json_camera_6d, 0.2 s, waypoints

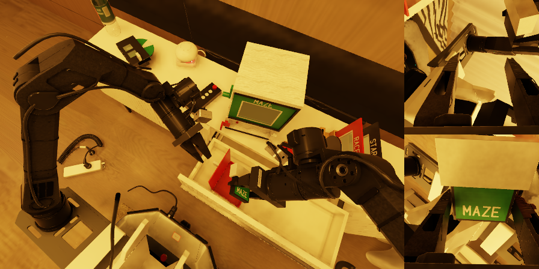R 97 135 453, -64 29 72, 73 53 43, 56. L 2 61 504, 60 80 5, 45 -29 -84, 44. Camera 919, 0 -38 -92
{"right": {"position": [0.097, 0.135, 0.453], "rotation": [0.254, -0.796, 0.549, 0.729, 0.530, 0.433], "gripper": 0.056}, "left": {"position": [0.002, 0.061, 0.504], "rotation": [0.661, -0.527, 0.534, 0.453, -0.287, -0.844], "gripper": 0.044}}

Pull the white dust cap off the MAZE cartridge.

{"right": {"position": [0.089, 0.140, 0.458], "rotation": [0.231, -0.777, 0.586, 0.720, 0.541, 0.433], "gripper": 0.015}, "left": {"position": [0.000, 0.058, 0.501], "rotation": [0.724, -0.566, 0.394, 0.338, -0.207, -0.918], "gripper": 0.044}}
